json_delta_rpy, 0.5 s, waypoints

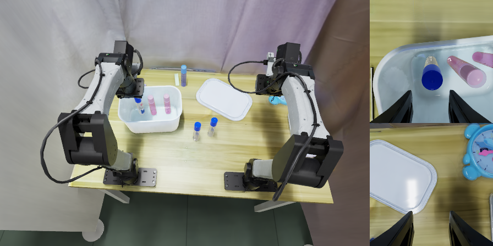R 312 -260 195, 48 -2 -88, -5 -100 0, 41. L 282 232 158, 25 -1 -97, 0 -100 1, 40. Camera -187 26 833, 47 1 -88, 4 -100 2

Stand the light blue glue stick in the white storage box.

{"right": {"position": {"x": -0.2, "y": 0.2, "z": -0.2}, "grip": 0.42}, "left": {"position": {"x": 115.5, "y": -112.0, "z": 26.8}, "rotation": {"roll": -0.1, "pitch": -3.7, "yaw": -37.7}, "grip": 0.55}}
